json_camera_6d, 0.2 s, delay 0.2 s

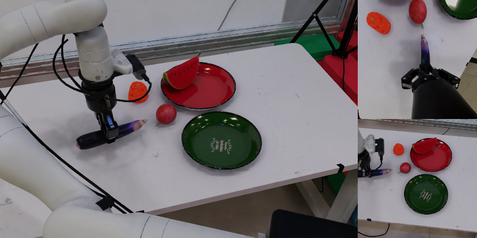R -193 44 1046, 0 73 69, 48 60 -64, 35. Camera 813, 0 -73 -69
{"arm": {"position": [-0.193, 0.044, 1.046], "rotation": [0.879, -0.328, 0.346, 0.477, 0.604, -0.639], "gripper": 0.035}}

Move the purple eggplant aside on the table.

{"arm": {"position": [-0.143, 0.100, 1.001], "rotation": [0.837, -0.376, 0.398, 0.548, 0.575, -0.607], "gripper": 0.000}}
